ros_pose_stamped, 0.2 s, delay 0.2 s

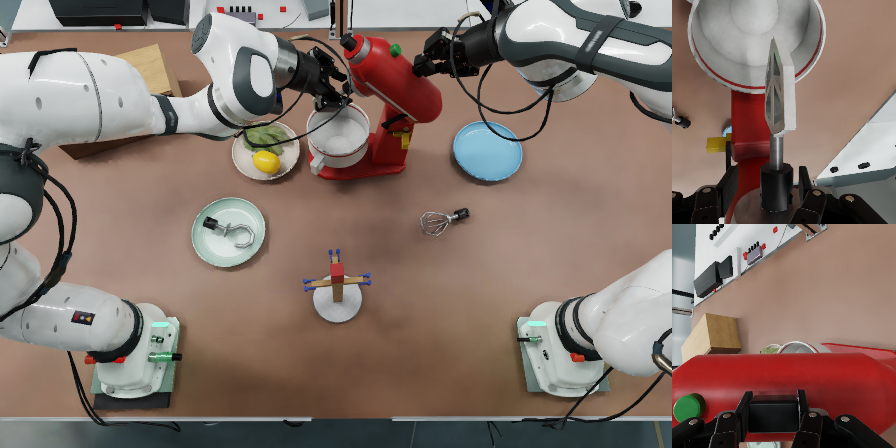R 511 -165 382, 29 65 -71, -3 -73 -68, 41. L 506 4 313, 24 -69 -69, 97 14 19, 55. Camera -106 22 1058, 36 1 -93, 0 -100 -1
right_pose: {position: {x: 0.5110, y: -0.1646, z: 0.3823}, orientation: {x: -0.921, y: 0.069, z: -0.129, w: 0.362}}
right_gripper: {position: 0.0414}
left_pose: {position: {x: 0.5061, y: 0.0041, z: 0.3127}, orientation: {x: 0.628, y: 0.670, z: -0.184, w: 0.351}}
left_gripper: {position: 0.0553}

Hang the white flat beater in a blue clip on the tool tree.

right_pose: {position: {x: 0.5080, y: -0.1857, z: 0.3792}, orientation: {x: -0.918, y: 0.067, z: -0.126, w: 0.370}}
right_gripper: {position: 0.0015}
left_pose: {position: {x: 0.5146, y: -0.0063, z: 0.3090}, orientation: {x: 0.624, y: 0.670, z: -0.185, w: 0.357}}
left_gripper: {position: 0.0551}
